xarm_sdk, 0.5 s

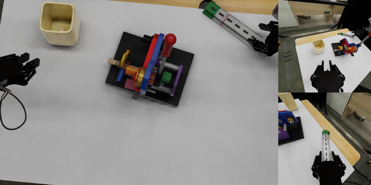R 544 -268 49, 38 59 -71, 84 -54 1, 43. L 383 257 182, 62 -44 -65, -40 -89 22, 22. Camera 149 -7 1087, 20 2 -98, 10 -99 0
right.set_servo_cartesian([543.6, -268.5, 49.5, 179.2, -44.6, 58.0])
right.set_gripper_position(516)
left.set_servo_cartesian([382.5, 256.6, 181.9, 161.0, -46.3, -10.0])
left.set_gripper_position(266)

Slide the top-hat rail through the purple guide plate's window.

right.set_servo_cartesian([543.4, -268.2, 49.3, 179.2, -44.6, 57.9])
right.set_gripper_position(528)
left.set_servo_cartesian([400.8, 257.0, 182.2, 155.4, -39.9, -12.1])
left.set_gripper_position(279)
